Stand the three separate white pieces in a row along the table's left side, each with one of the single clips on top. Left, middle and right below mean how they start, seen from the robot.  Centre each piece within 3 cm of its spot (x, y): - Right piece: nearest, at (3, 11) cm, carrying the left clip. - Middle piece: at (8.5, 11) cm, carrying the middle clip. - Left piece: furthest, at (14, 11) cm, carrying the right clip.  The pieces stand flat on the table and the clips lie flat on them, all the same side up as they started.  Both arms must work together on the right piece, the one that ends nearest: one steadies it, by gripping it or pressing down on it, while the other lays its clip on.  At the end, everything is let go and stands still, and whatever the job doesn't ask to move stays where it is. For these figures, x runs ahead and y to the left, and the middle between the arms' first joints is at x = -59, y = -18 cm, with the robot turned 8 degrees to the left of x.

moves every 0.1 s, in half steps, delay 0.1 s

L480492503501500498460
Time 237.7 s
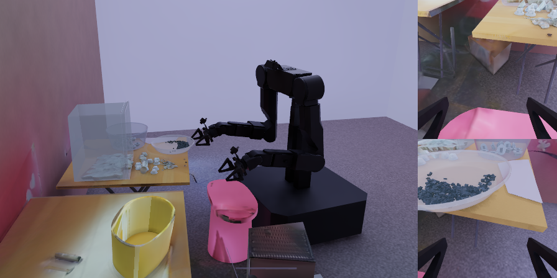C520 R478695769412537470468500595099e588693818 L516697661413539470468501595099e633693690

L459480508501498498460
L423458512500496500465
L402450524504498499486
L387448529505498498500
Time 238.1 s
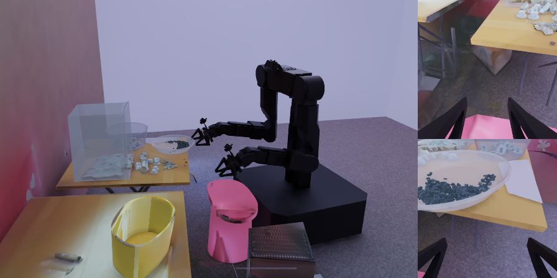C520 R478695769412537470468500595099e588693818 L508693661415542468466502594050e623693689

L385448524504496495500
L378454530506498496500
L378460532504498495500e372466489
L378476532505498493500e377456487
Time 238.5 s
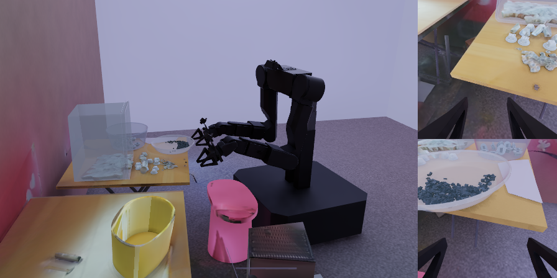C520 R478695769412537470468500595099e588693818 L486683665418546467463501593050e597690690

L377484534503500492500
L376498536503498491500
L376504542505498491500
L380514537505498491500e391424496
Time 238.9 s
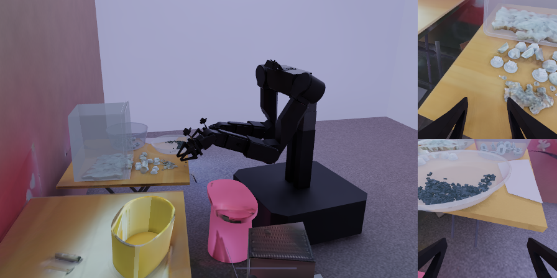C520 R478695769412537470468500595099e588693818 L462678669420549466460500592050e574680689

L387522531503498491500e396414492
L413538517497502490500
L441554510501502492500
L471556504503500492500
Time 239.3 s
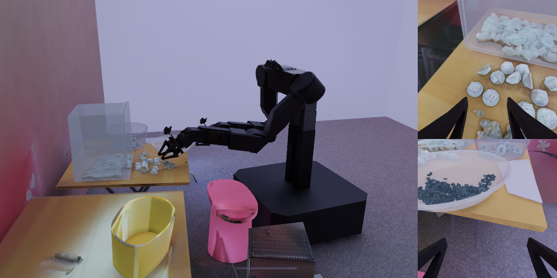C520 R478695769412537470468500595099e588693818 L442679672421550465460500591050e556666688

L486552497503498492500
L492520499e489484490
L492498505e491486490
L492488504493502502500
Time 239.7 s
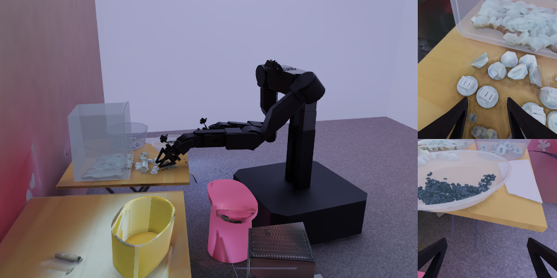C520 R478695769412537470468500595099e588693818 L439688673423554467459498591050e553663688

L496492492
L498496493
L498496493
L498494495
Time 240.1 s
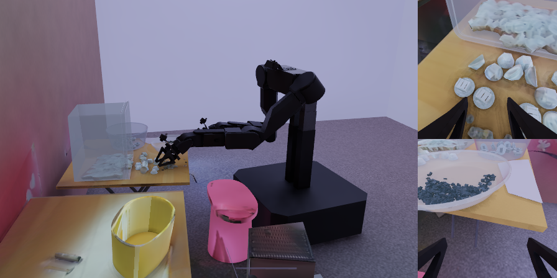C520 R478695769412537470468500595099e588693818 L439688674423554466459499591050e553662688

L499496496
hold
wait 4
L498504499500486500495
L499506497502470501495
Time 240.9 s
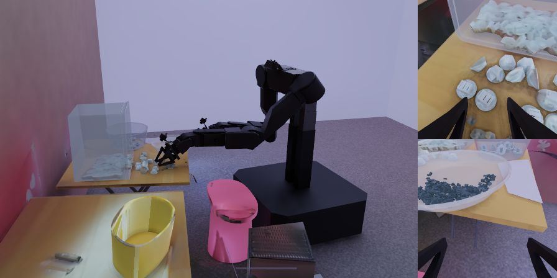C520 R478695769412537470468500595099e588693818 L439687671424552463456501590049e552661688

L488518517505482498500
L482522532505500498500
L491530512506502496500
L500528500506500496500e491486490
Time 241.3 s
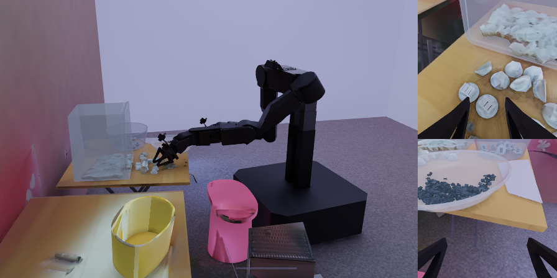C520 R478695769412537470468500595099e588693818 L437688671427551455448501585045e547656691

L497520501e489482490
L493506495
L492510497
L497516501
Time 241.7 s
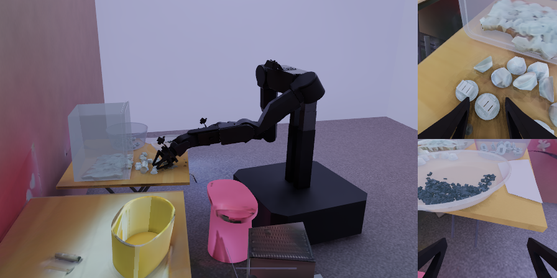C520 R478695769412537470468500595099e588693818 L436691671427552455447500585045e545653690

L502520507
L501514509505500498495
L501508509504500499495
L499504508504500499492
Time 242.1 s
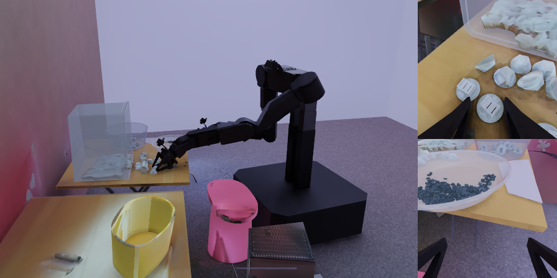C520 R478695769412537470468500595099e588693818 L436693670428552455447501585041e544652690

L498504510504500499492
L498504510504500499492
L499504508504500499492
L502504507503500499492
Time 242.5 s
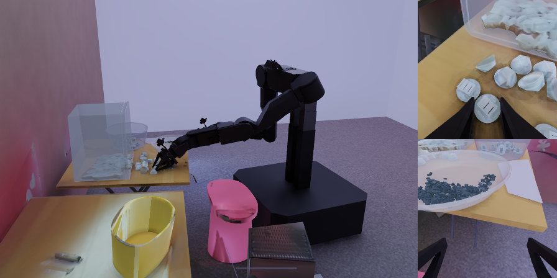C520 R478695769412537470468500595099e588693818 L436693670428553455447501585032e544651689

L500504506502500501495
L500504506502500501506
L502504507
L502504507
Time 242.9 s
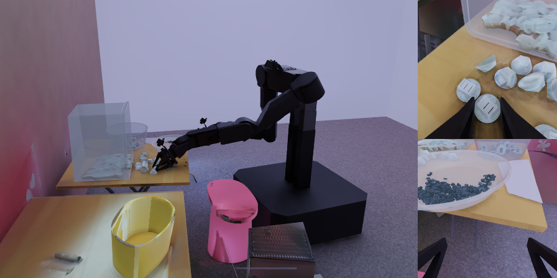C520 R478695769412537470468500595099e588693818 L436693670428553455447500585032e544651690

L500502506
L498498506
L501502504
hold
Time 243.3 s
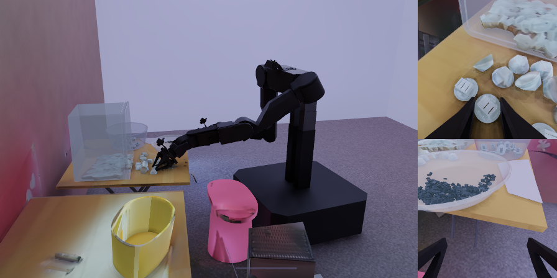C520 R478695769412537470468500595099e588693818 L436693671428553455447500585032e544651690

L499500496
L499500496
L501502496
L503504497
L501504496
hold
L503504497
L503504499
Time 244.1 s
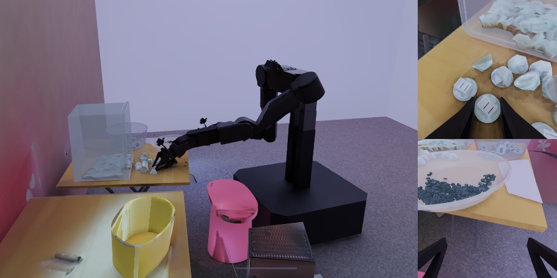C520 R478695769412537470468500595099e588693818 L436693671428553455447500585032e544652690

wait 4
L509478499
L518458498
L529452485494502506500
L533446467493504508500
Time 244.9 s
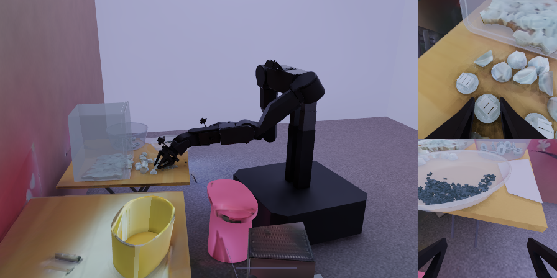C520 R478695769412537470468500595099e588693818 L439691672430557457447500585032e548656688

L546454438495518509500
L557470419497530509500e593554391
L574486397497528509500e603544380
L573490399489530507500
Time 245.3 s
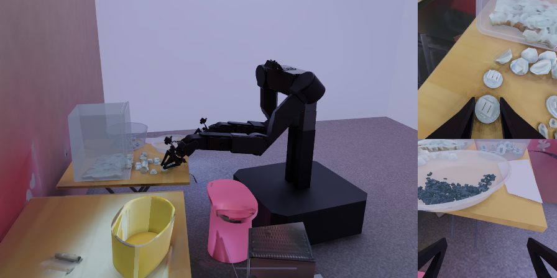C520 R478695769412537470468500595099e588693818 L449688660424557469461498592029e561666676

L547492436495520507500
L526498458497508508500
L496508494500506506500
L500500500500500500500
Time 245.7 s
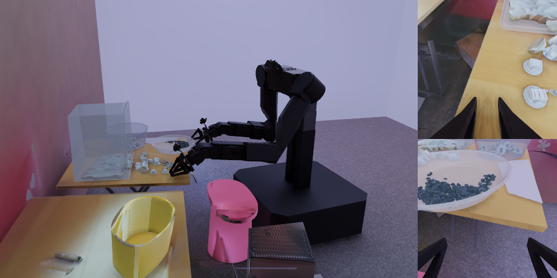C520 R478695769412537470468500595099e588693818 L457689647419554477472500596027e573668662

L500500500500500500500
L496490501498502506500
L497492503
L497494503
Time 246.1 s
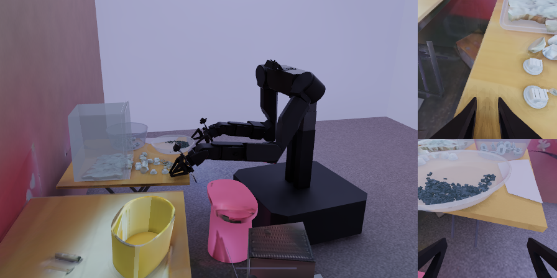C520 R478695769412537470468500595099e588693818 L457690647419554477472500596027e573668662

L497492503
L494472517499502504523
L493454531499502502523
L491456535499518497513
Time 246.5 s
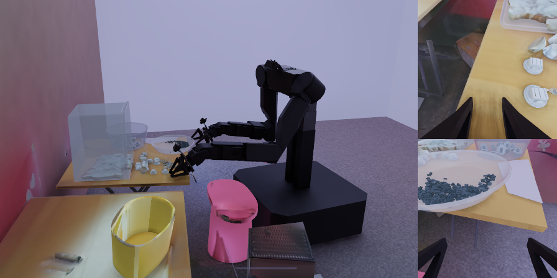C520 R478695769412537470468500595099e588693818 L458689647420555477472499596043e573668661

L489464541498534495500
L492470529496540492500
L495468513495542490500
L494476511494538487500
